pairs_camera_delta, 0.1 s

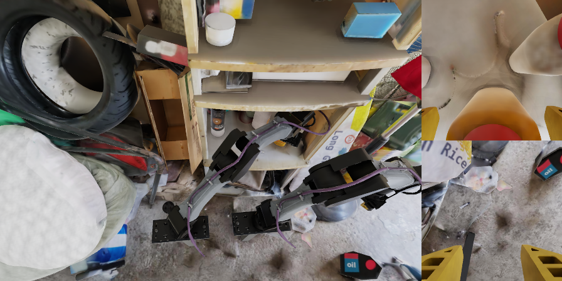R 541 209 775, 11 49 86, 52 71 -47, 43. L 315 -23 921, 21 10 97, 88 42 -23, 83. Camera 1349, -2 -51 -86

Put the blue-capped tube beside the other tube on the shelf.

R: position x=-1 y=+12 z=+42 rotation rx=+0.1 ry=+3.0 rz=+5.2 grip=-1 | L: position x=+8 y=-21 z=-18 rotation rx=+3.5 ry=+3.8 rz=-2.3 grip=+1
